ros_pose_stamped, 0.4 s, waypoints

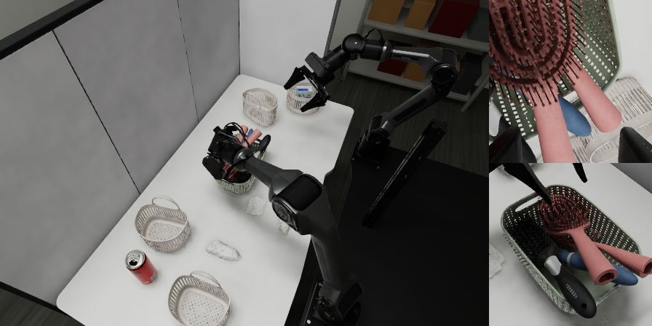R 288 -185 292, 59 59 -56, 75 -65 11, 100. L 423 -3 178, 16 -64 -75, 85 -29 43, 47. Camera 137 558 897, 25 -56 -79, -91 -41 0
right_pose: {position: {x: 0.2879, y: -0.1847, z: 0.2918}, orientation: {x: -0.792, y: -0.389, z: -0.446, w: 0.152}}
right_gripper: {position: 0.0998}
left_pose: {position: {x: 0.4230, y: -0.0029, z: 0.1776}, orientation: {x: 0.797, y: 0.489, z: -0.106, w: 0.338}}
left_gripper: {position: 0.0469}

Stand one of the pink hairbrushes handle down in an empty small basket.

right_pose: {position: {x: 0.2878, y: -0.1848, z: 0.2917}, orientation: {x: -0.792, y: -0.389, z: -0.446, w: 0.152}}
left_pose: {position: {x: 0.4063, y: -0.0308, z: 0.1707}, orientation: {x: 0.770, y: 0.526, z: -0.152, w: 0.329}}
left_gripper: {position: 0.0465}
